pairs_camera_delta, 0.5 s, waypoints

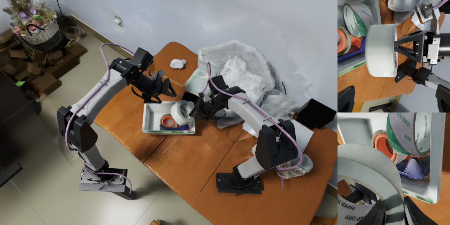R 112 14 906, -63 36 69, 76 44 47, 18. L -11 -61 815, 70 41 58, 71 -28 -65, 83. Camera 959, 0 -48 -88

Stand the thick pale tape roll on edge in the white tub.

R: position x=-15 y=-23 z=-19 rotation rx=+4.4 ry=-5.0 rz=+0.8 grip=-18 | L: position x=+0 y=+0 z=+0 grip=-1
